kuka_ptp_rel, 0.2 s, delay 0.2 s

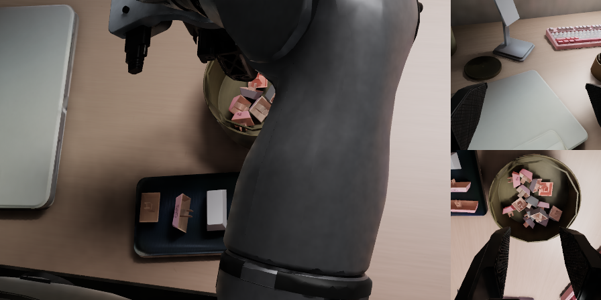R joints -116 -29 111 12 60 45 49, 288 -40 109, -3 -1 -100, 99 14 -3, 40. L joints 15 18 73 -38 -20 46 -82, 169 279 190, 90 -36 -26, -36 -93 3, 82. Camera 20 -212 708, 28 27 -92, 17 -96 -23

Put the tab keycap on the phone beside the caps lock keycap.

; hold
